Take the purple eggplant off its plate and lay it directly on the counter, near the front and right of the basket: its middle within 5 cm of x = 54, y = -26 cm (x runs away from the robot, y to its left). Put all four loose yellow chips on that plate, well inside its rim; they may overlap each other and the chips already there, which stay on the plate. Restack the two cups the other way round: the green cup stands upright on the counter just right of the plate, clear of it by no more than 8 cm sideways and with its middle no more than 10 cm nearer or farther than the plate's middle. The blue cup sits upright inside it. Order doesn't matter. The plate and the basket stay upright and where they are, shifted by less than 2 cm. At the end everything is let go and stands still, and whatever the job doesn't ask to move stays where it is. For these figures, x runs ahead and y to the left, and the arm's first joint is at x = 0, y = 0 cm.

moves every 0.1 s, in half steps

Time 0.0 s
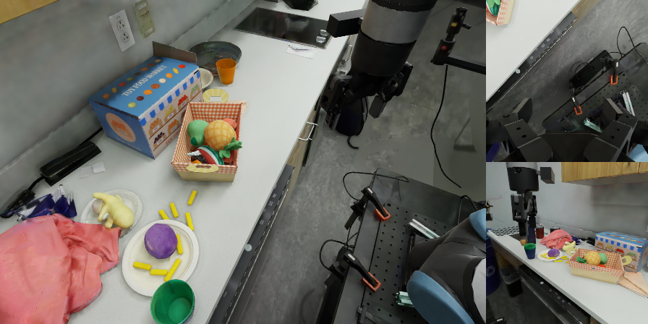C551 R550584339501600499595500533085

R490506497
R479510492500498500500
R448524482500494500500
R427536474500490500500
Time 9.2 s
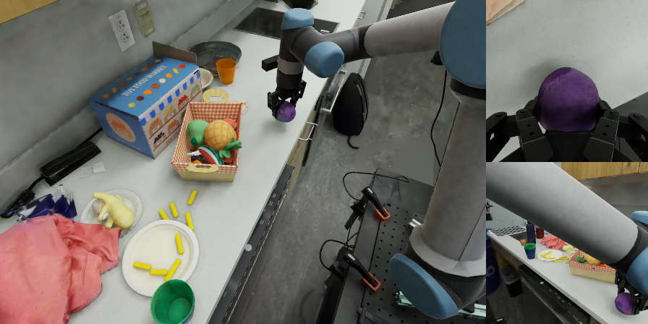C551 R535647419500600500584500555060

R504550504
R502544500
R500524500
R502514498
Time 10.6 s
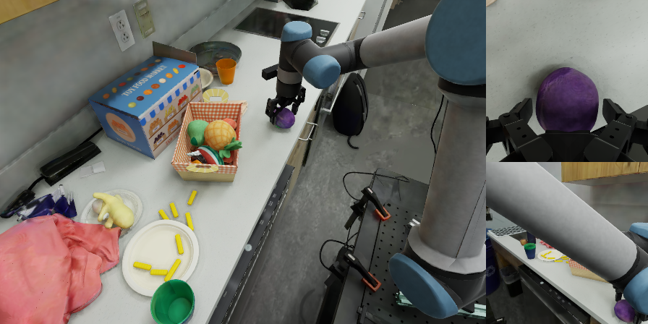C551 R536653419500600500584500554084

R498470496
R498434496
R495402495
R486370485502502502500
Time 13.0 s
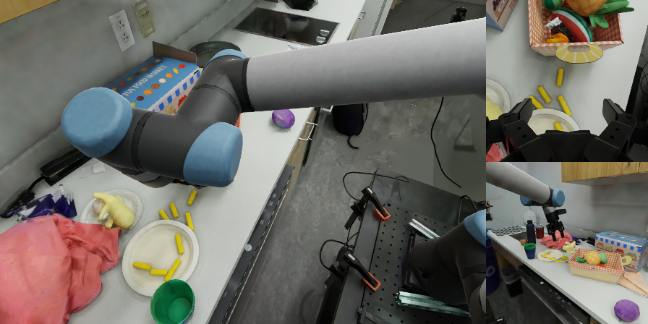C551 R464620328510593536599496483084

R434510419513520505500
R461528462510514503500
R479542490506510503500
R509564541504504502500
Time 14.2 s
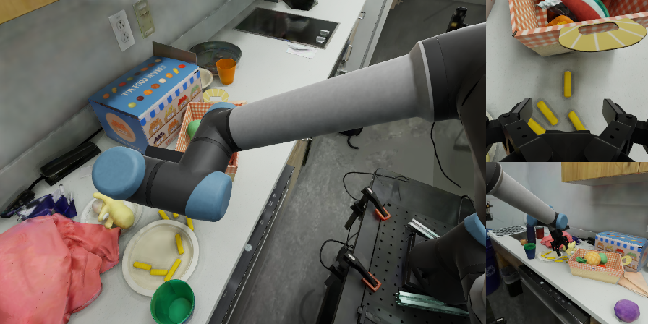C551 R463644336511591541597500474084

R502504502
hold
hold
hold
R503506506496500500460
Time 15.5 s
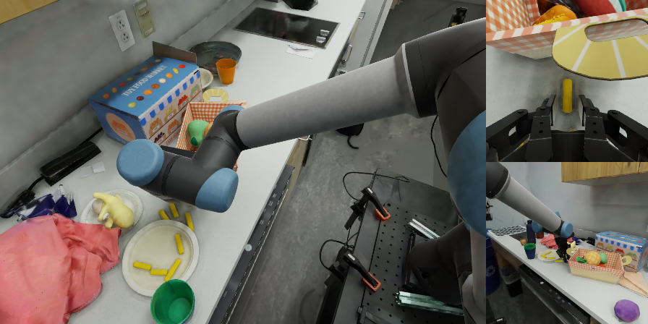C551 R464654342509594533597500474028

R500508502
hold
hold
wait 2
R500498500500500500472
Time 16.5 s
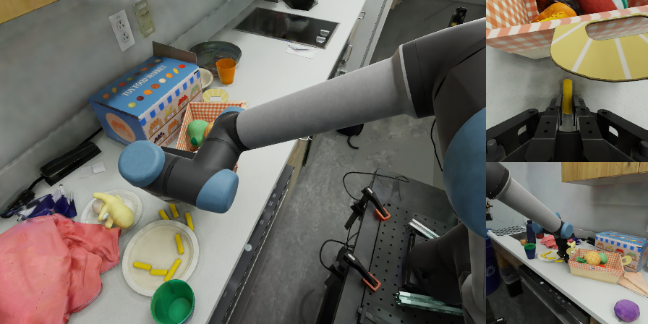C551 R465655342509594533597499474011

R497476492500500500489
R494460481500504500489
R486448469500506502490
R470458449498516502490
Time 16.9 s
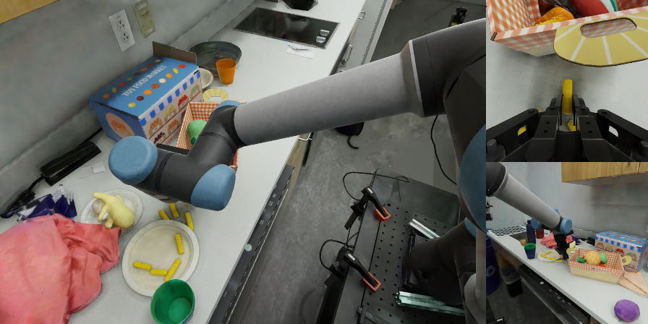C551 R464650340510594533596499472011

R458476432498522502490
R446494414500532502490
R443500404500534502490
R441502404500536500490
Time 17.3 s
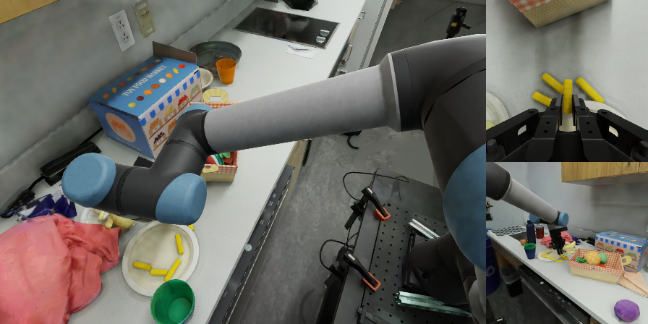C551 R454648324516594530589500453011

R443502406500534500490
R455514427502526500490
R467526443502520500490
R484534470500510500490
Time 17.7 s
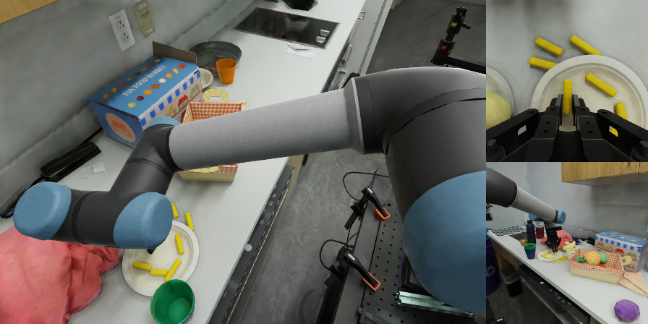C551 R447650312521594527580500440011

R492532483
R497520492
R499512494
R499504494
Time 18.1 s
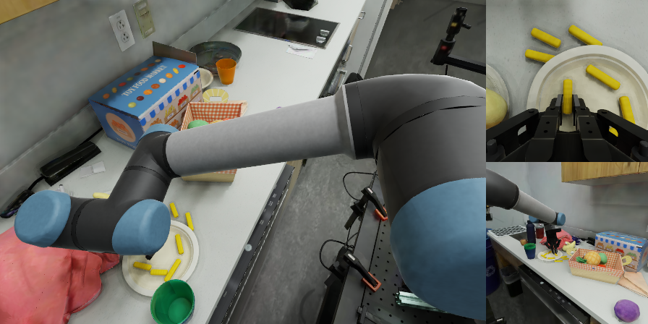C551 R446653311521594527579500439011

R500504496
R500502496
R502502496
R500502496
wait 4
R500500500500500500514
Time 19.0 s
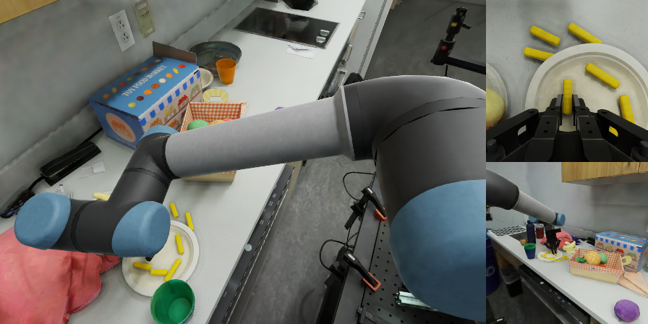C551 R446654311521594527579500439011

R500500500500500500511
R500486500500500500511
R500472500
R503454508498490500500
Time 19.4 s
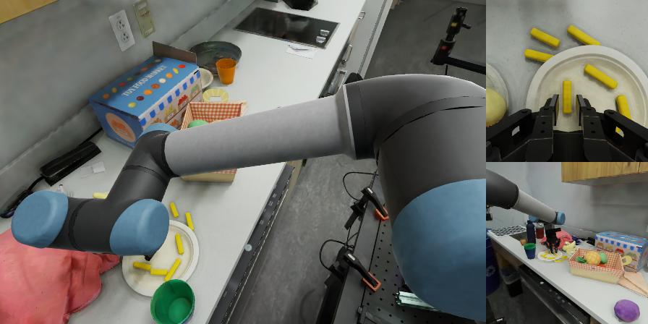C551 R446652311521594527580499439022

R504446514498480502500
R510458533494458503500
R515476547495442505500
R521488562494426503500
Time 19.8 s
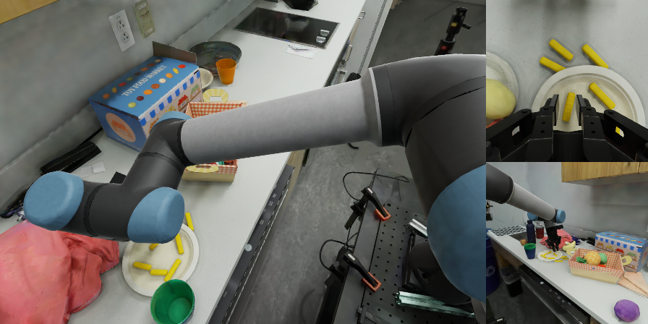C551 R448647315514595528591499458022

R524486564496420504500
R524486568500416502500
R524486568502416504500
R522486564506424503500
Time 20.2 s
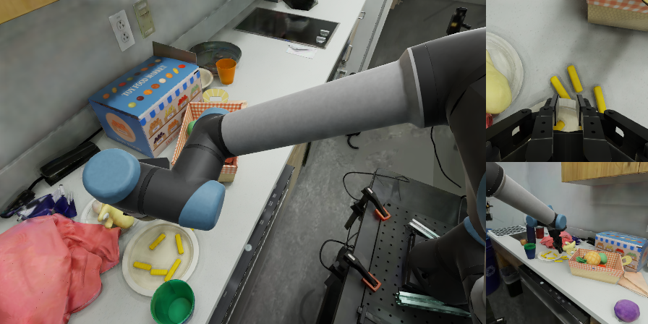C551 R452646326498595530600500509022

R521486558506432503500
R515488541506452501500
R509490529506468501500
R504492516504488502500
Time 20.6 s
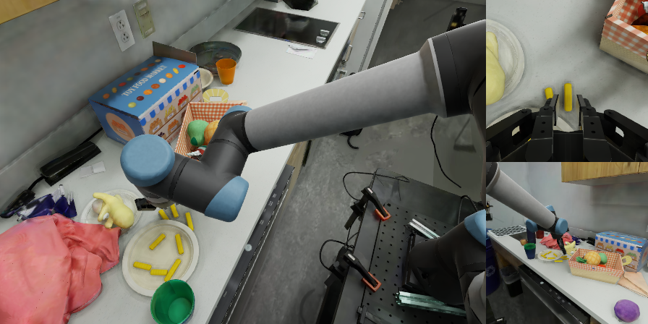C551 R454645333486594531590499543022

R503492512
R503492506
R503492506
R503492506
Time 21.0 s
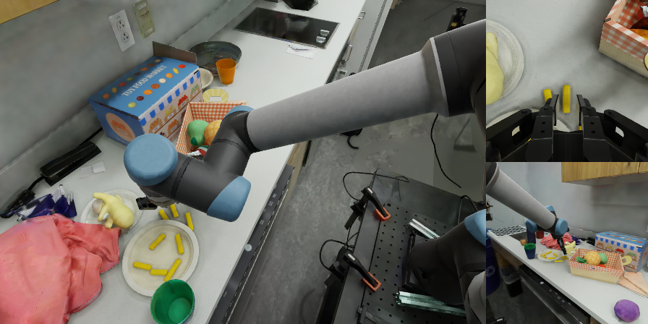C551 R455645334485594531590500544022

R500494504
R500496502
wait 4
R497514506
R493528513
R490546519
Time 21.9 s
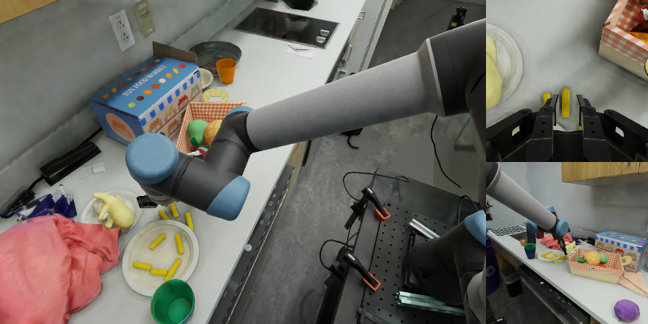C551 R454646336485594531590500544022

R490554519
R492550515
R493542511
R496526504
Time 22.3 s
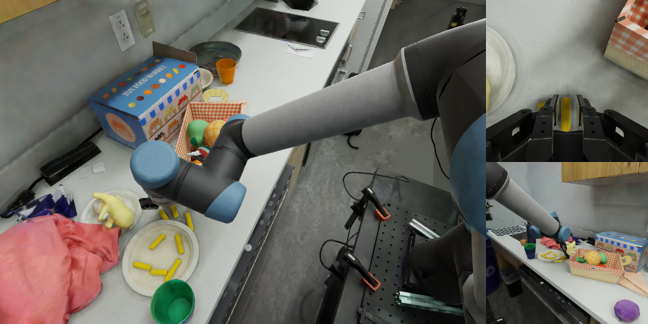C551 R453653339485594531590500544022

R498516502
R500508500
R500508500
R500506500
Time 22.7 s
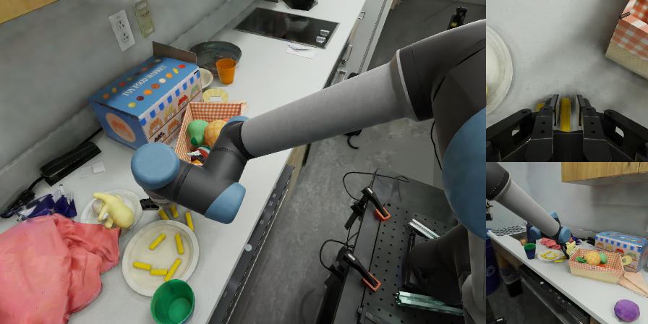C551 R453654339485594531590500544022

R500504500
hold
hold
hold
R500502500498500500478
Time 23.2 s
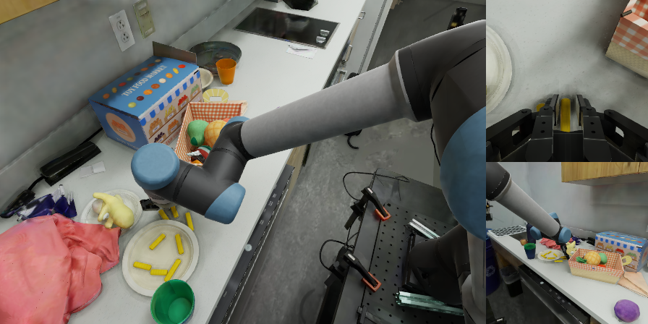C551 R453655339485594531590500544022

R500502500498500500478
R500502500500500500478
R500500498500500500490
R501488494500500500489
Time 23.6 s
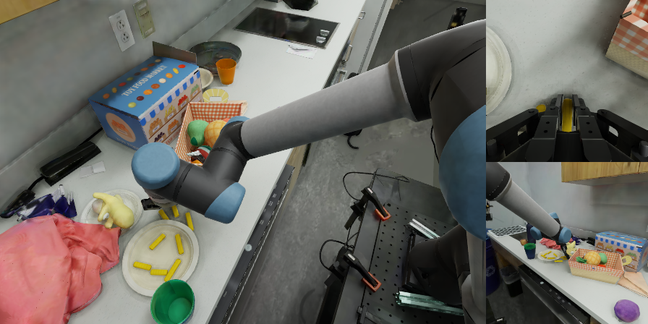C551 R452655339485594531590500544011

R503474490500500500489
R507458473
R507448457
R507460419
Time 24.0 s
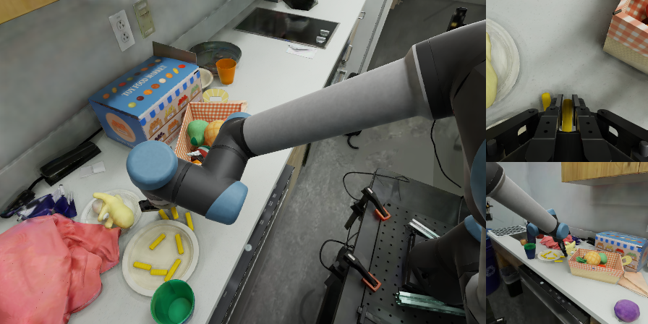C551 R454650335486594531590500544011

R506478393
R505496389
R503502407
R503514443
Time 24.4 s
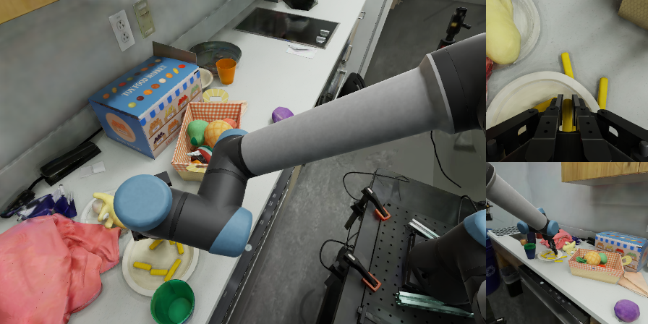C551 R454649316485594531590500544011

R503522470
R503520490
R501508494
R502500496
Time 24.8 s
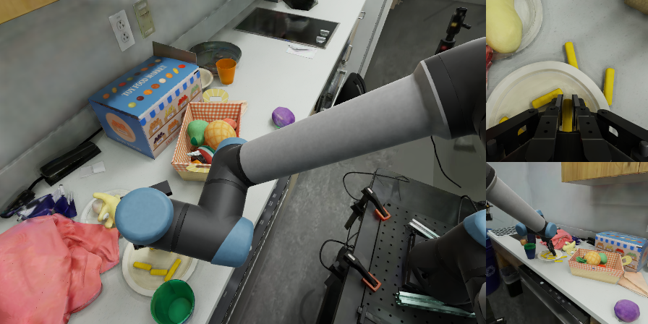C551 R454652314485594531590500544011

R502500496
R502500496
R502500496
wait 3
R500498500498500500514
R500498500498500500511
R500484500500500500511
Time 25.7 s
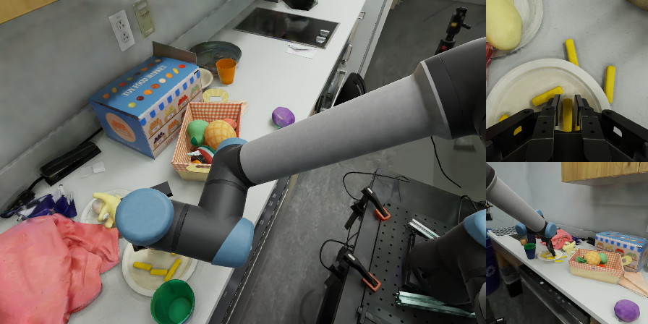C551 R455652314485594530590500544021

R500468502
R495454513496498496500
R489450523489494493500
R476464549478488486500
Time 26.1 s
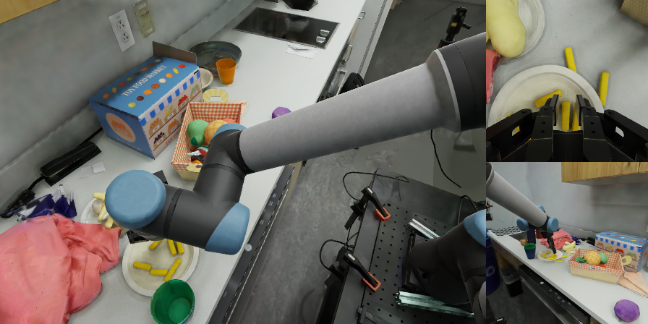C551 R454645316488596526589498546022

R468482568470482483500
R463496581463480480500
R465500581464480482500
R475500561474486487500
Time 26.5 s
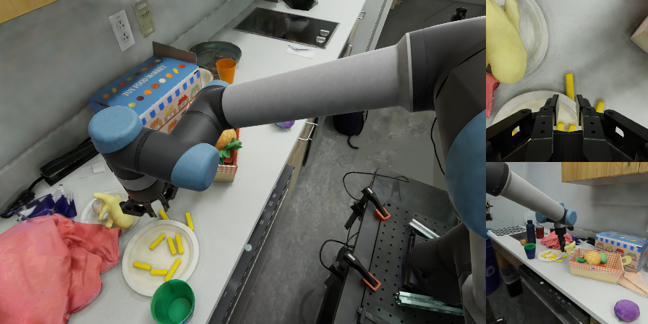C551 R448644329497600505582499557022

R483502542483490492500
R492502519494496497500
R495502511
R498502504
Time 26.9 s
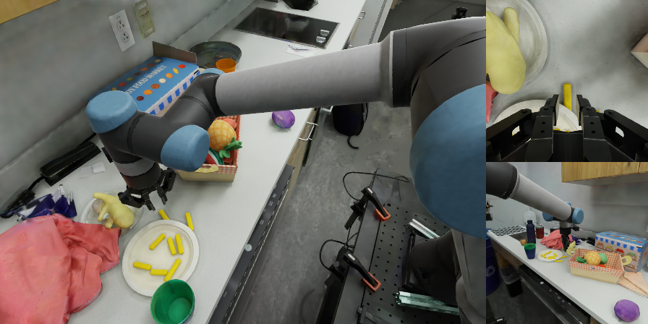C551 R447644332500600500581500559022

R498502504
R500502504
R500502504
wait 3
R498516500500498498506
R498530500500496498506
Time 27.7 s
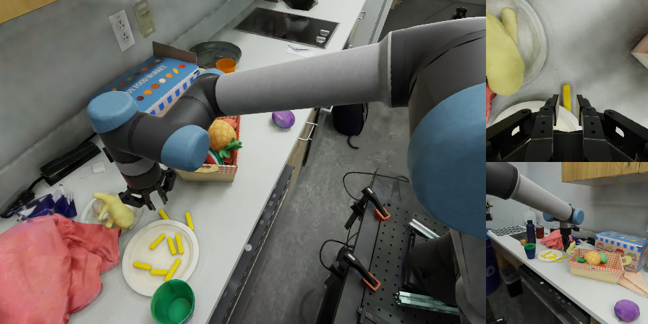C551 R447645333500600500581500559022

R498546500500494500505
R498552500500494500500
R500548498
R500538498
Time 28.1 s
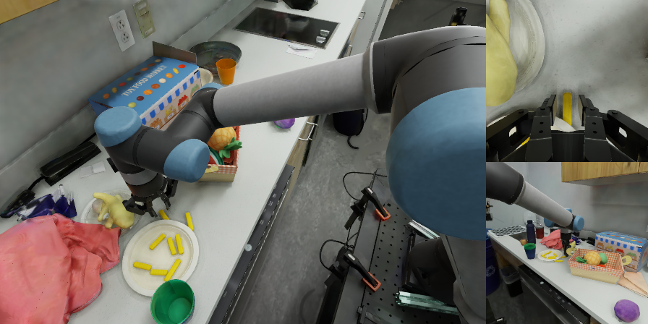C551 R446653333500600500579500562027

R502520498
R502512498
R504504498
R502504498
R502504498
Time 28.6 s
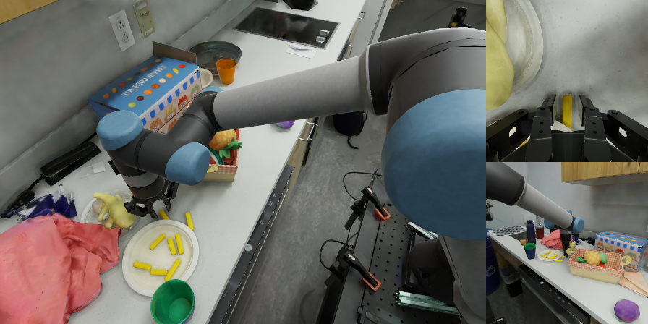C551 R446655333500600500579500562027

R502502498
hold
hold
hold
R500500498500498500472
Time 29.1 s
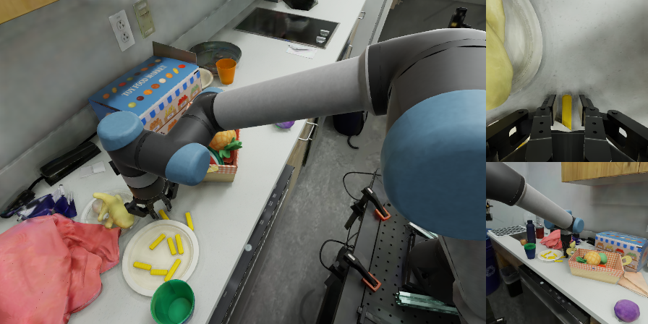C551 R446656333501600500579500562027

R500500498500498500472
R500498498500500500473
R500498500500500500488
R493498509500500500489
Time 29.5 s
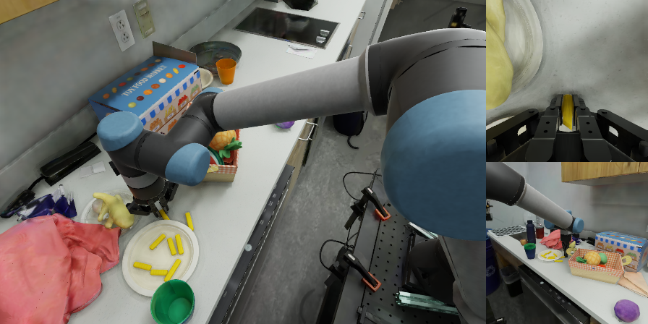C551 R446656333501600500579499562011

R484498520500498502489
R481488524
R483478524
R489448511
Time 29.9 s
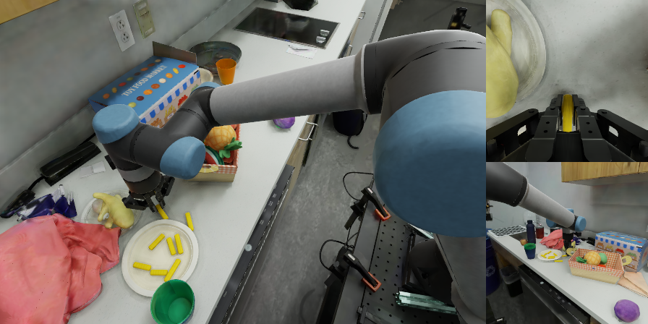C551 R444654335500600500578500563011

R496428504498502500490
R507430475500506500490
R513448452500508500490
R522474413500512502490
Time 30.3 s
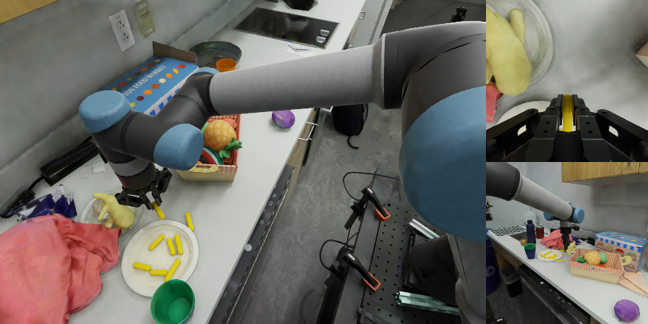C551 R445644332501600500580499560011

R529488390500514502490
R531502388500516502490
R527504402500514500490
R517522440500508502490
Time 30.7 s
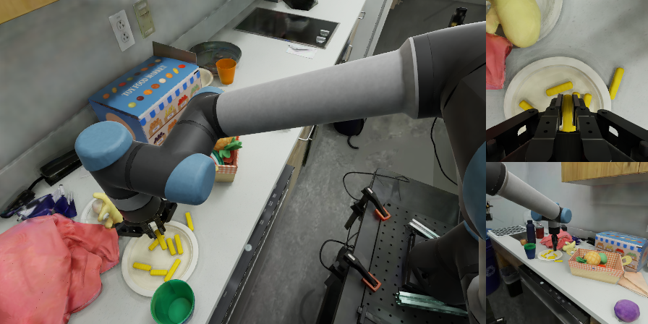C551 R451645312501600499585500552011

R510536463
R501542488
R499538494
R498522500
